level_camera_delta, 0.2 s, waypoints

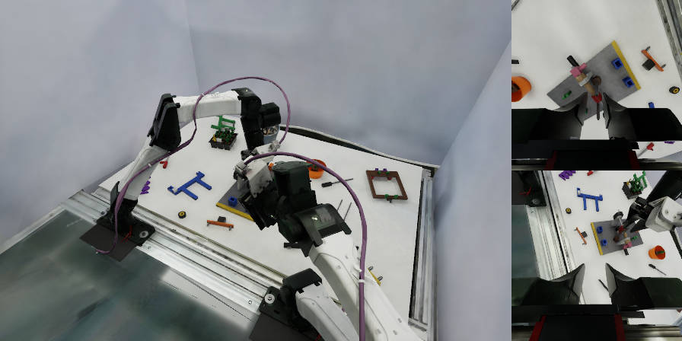R 1 498 464, -53 45 71, 69 -26 68, 43. L 5 575 690, 23 87 -44, -90 1 -44, 32. Camera 692, -1 63 77, 100 1 0

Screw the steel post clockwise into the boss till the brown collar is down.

R500500500500500500501 L500499495499500501501
